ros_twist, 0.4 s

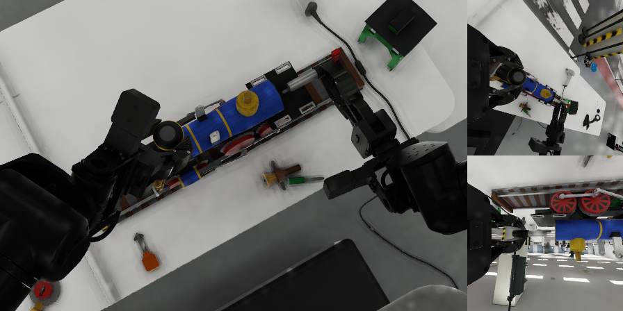R 438 -298 126, 98 -4 -19, 19 0 98, 22. L 462 5 203, 28 -51 -81, -88 -48 0, 49. Camera 216 34 1101, 18 -11 -98, -52 -86 0

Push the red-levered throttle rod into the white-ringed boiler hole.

right_twist: {linear: {x: 0.006, y: 0.018, z: -0.002}, angular: {x: -0.02, y: -0.04, z: 0.00}}
right_gripper: {position: 0.000}
left_twist: {linear: {x: 0.000, y: 0.000, z: 0.000}, angular: {x: 0.00, y: 0.00, z: 0.00}}
left_gripper: {position: 0.006}
